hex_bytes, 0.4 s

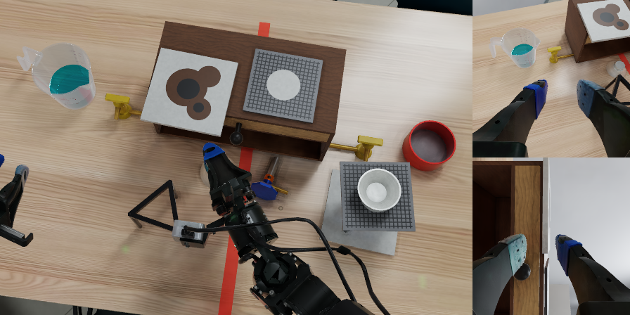R -39 764 261, -46 1 89, 0 -100 1, 26. L -272 648 204, 35 51 79, 91 0 -41, 27. Camera 899, 0 95 31, 100 0 0

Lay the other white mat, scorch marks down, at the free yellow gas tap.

7E980089C8068067FCB8D800800800800800800B2D
